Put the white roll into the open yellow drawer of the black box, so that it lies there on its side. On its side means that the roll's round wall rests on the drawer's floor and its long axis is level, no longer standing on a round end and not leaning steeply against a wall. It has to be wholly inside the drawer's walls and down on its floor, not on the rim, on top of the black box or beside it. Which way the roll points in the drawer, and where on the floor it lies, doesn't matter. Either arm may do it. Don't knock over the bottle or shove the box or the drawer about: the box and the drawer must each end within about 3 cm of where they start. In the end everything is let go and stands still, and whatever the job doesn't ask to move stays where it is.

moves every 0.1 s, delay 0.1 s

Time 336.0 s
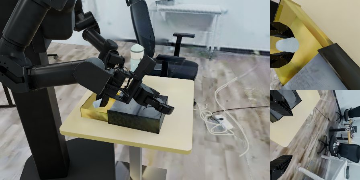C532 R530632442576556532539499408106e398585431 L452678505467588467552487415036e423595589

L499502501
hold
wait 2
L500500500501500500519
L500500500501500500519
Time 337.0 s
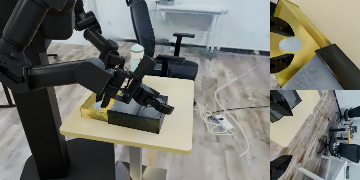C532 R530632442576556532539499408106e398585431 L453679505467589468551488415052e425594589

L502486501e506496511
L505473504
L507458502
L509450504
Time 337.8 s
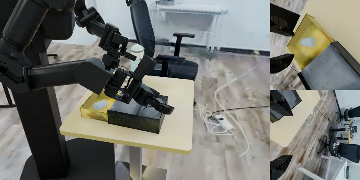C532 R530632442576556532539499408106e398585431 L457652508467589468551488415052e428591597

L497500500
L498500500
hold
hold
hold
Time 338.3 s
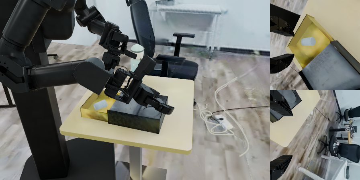C532 R530632442576556532539499408106e398585431 L457651508467589468551488415052e429591598

hold
hold
hold
hold
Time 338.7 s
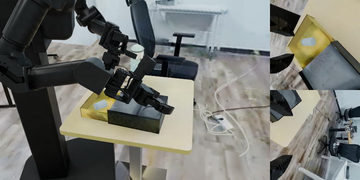C532 R530632442576556532539499408106e398585431 L457651508467589468551488415052e430591598

hold
hold
hold
hold
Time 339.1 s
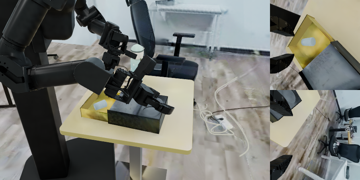C532 R530632442576556532539499408106e398585431 L457650508467589468551488415052e430591598

hold
hold
hold
hold
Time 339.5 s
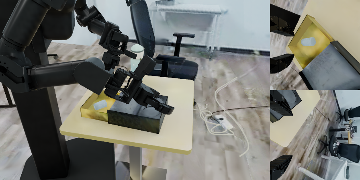C532 R530632442576556532539499408106e398585431 L457650508467589468551488415052e430591598

done
